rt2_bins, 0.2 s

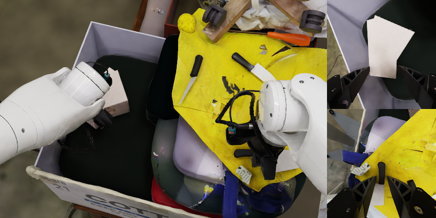R 506 -135 403, 4 8 -100, 96 28 6, 27. L 576 270 239, 27 16 -95, -41 -87 -27, 77. Camera 174 -26 1258, 40 10 -91, 25 -97 0

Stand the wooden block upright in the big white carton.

0 128 128 124 128 128 128 255 130 129 123 129 128 129 72
